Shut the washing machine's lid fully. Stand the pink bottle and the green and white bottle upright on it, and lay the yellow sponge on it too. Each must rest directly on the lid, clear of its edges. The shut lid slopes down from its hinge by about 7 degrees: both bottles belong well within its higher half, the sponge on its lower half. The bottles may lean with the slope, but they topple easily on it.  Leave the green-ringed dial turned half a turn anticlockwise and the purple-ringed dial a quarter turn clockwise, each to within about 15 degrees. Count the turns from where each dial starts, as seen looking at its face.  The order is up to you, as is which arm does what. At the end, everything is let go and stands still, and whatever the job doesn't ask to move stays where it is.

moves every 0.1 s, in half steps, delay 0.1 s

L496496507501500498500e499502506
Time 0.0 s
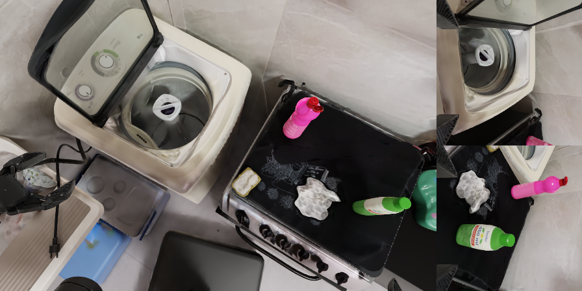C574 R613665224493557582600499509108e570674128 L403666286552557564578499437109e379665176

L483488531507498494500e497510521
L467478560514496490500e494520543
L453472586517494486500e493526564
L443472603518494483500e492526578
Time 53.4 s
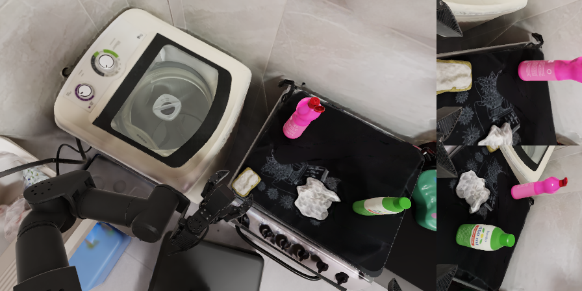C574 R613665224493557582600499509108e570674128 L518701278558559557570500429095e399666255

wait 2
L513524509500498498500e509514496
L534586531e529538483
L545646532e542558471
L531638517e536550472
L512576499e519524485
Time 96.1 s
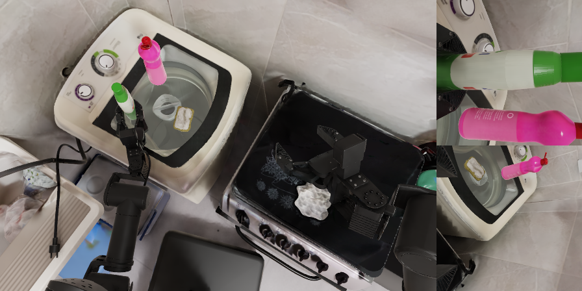C574 R547654304466553578592500540108e604654199 L420710351475508597596512524044e425697204

hold
L500504500
L500506500
L498508500e467496508
L499506502e455494511
L500506502
L502508501
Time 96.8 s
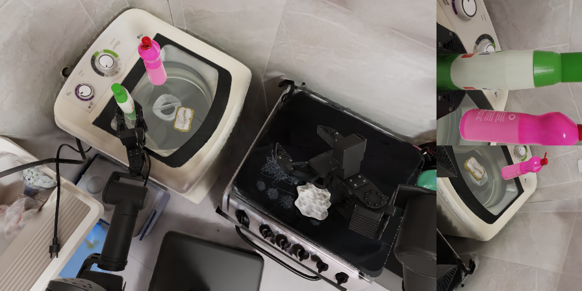C574 R547654304466553578592500540108e604654199 L420711351475508596596512524044e421696205

L498508500e464492511
L498506500e454490513
L500506502
L502510501
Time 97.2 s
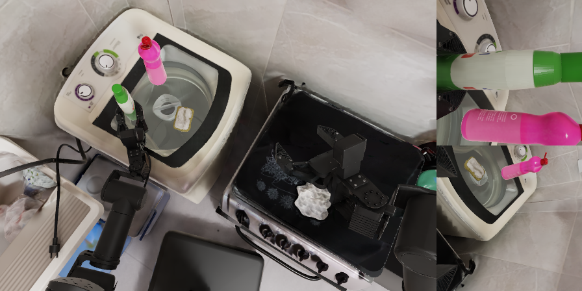C574 R547654304466553578592500540108e604654199 L420712351475507597596512524044e415695206

L498508500e476492510
L499504502e470490512
hold
hold
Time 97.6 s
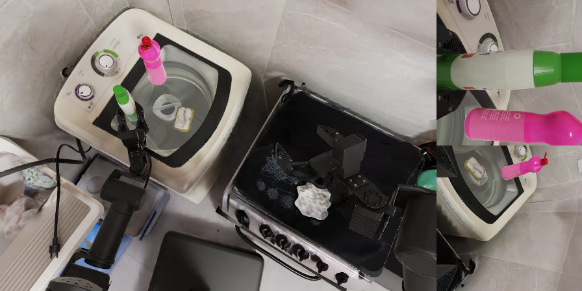C574 R547654304466553578592500540108e604654199 L420713351475508597596512524044e412694207

hold
hold
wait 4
L500502500500500500514
L500502500500500500511
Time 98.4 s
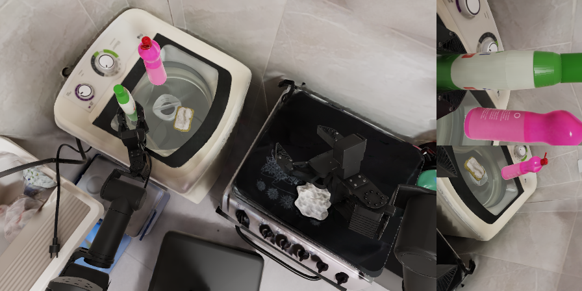C574 R547654304466553578592500540108e604654199 L420713351475507597596512524045e412694208

L500502498500500500510
hold
hold
hold
